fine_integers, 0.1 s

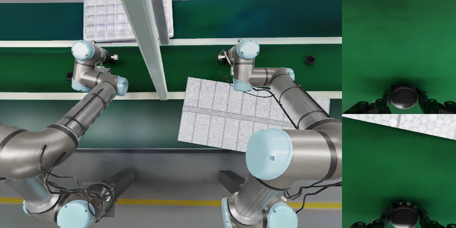R 709 -264 13, 29 0 -96, 0 100 -1, 53. L 711 355 17, 29 1 -96, 0 100 1, 51. Camera 294 2 993, 13 3 -99, 0 -100 -3
70880,-26424,1341,-56,28498,-66,5343,71074,35545,1653,6,28463,74,5054

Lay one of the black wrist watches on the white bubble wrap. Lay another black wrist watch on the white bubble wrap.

69344,-27055,7211,-58,28464,-63,1360,69722,34800,7426,185,28430,41,1017
